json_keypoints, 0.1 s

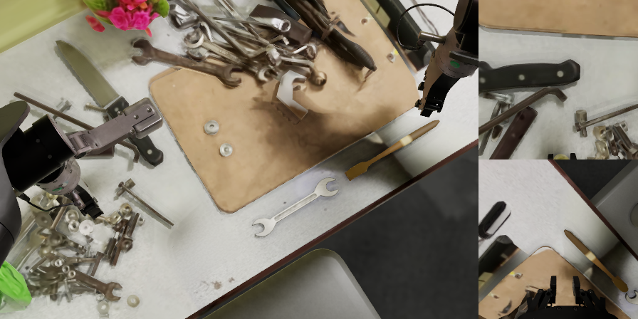R 320 -357 90, 0 0 -100, -71 70 0, 22. L 468 166 16, 0 -1 -100, -100 -9 0, 23. Camera 188 49 941, 21 -13 -97, -51 -86 0
{"right": {"points": [319.9, -357.5, 210.4, 335.3, -371.9, 90.5, 305.5, -342.6, 90.4]}, "left": {"points": [467.2, 166.9, 136.0, 446.1, 164.3, 16.0, 489.2, 168.1, 16.1]}}

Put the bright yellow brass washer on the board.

{"right": {"points": [319.8, -357.4, 210.4, 335.2, -371.7, 90.5, 305.3, -342.4, 90.4]}, "left": {"points": [464.6, 167.5, 154.2, 448.5, 165.9, 34.3, 480.3, 168.7, 34.2]}}
